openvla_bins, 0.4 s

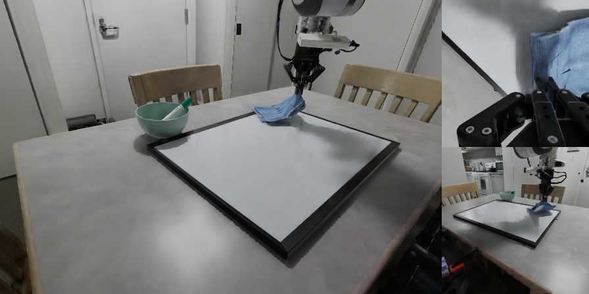R 260 -187 807, -5 88 48, -100 -4 -2, 9. Camera 319, 5 -88 -48

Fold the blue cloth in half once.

128 128 128 128 128 128 0
